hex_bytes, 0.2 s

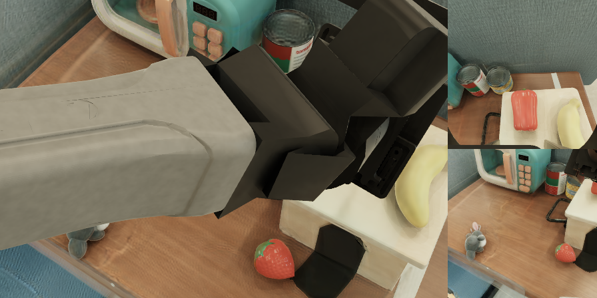R 111 450 312, 38 63 68, 83 9 -55, 56. Camera 597, 0 83 56, 100 0 0

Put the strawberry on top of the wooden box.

5CA7B26567EA7E178B3F5
